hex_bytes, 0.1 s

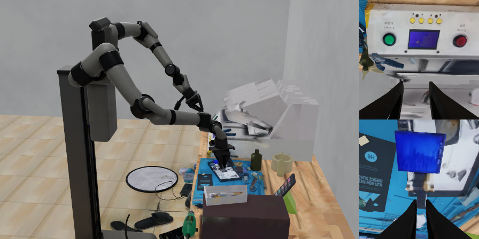R 194 820 1630, 8 98 -15, 96 -4 29, 11. L 113 669 1984, 61 79 -5, 7 0 100, 32. Camera 889, 0 34 94, 100 0 0

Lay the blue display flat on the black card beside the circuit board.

74475181880B7F8897FFF800800800800800800A4F
